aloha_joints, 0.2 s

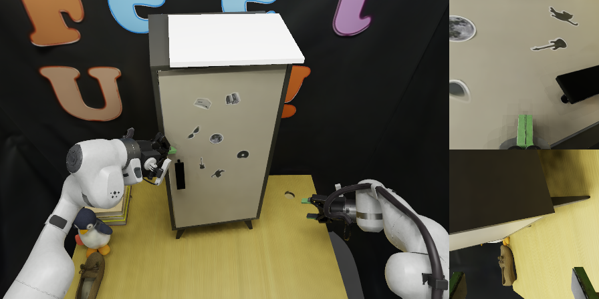R joints 38 -6 -49 -141 78 120 -40, 524 -224 281, 37 83 -42, -16 -39 -91, 91. L joints -61 -56 45 -122 11 131 122, 512 298 641, 60 -61 -52, -37 37 -85, 0. Camera -246 191 1418, 70 -6 -71, -4 -100 4
[-1.068, -0.984, 0.791, -2.124, 0.194, 2.295, 2.138, 0.00, 0.660, -0.102, -0.849, -2.458, 1.363, 2.096, -0.692, 1.00]

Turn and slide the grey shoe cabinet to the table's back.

[-1.154, -0.955, 0.875, -2.067, 0.191, 2.331, 2.211, 0.00, 0.660, -0.102, -0.849, -2.458, 1.363, 2.095, -0.692, 1.00]
